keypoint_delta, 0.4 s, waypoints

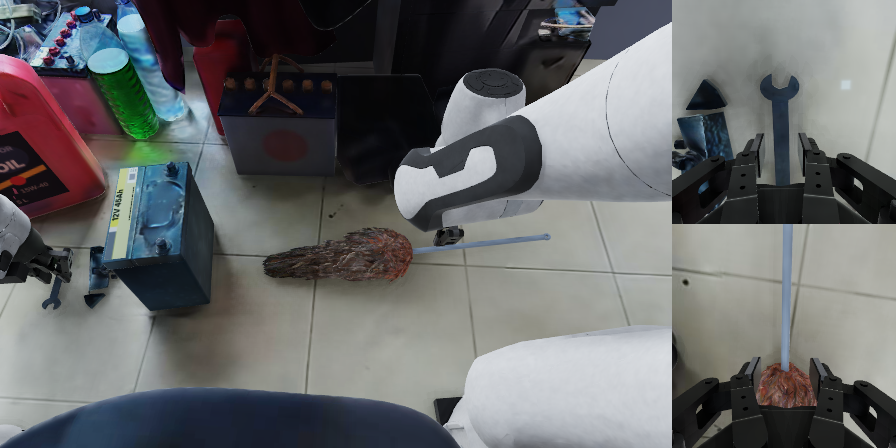R 184 682 420, 0 100 0, 7 0 -100, 45. L -543 776 369, 0 100 0, -100 0 -6, 29. Camera 812, 0 85 53, 100 0 0

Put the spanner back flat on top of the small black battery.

R500500500500500505500500496 L500485502528501500470501497
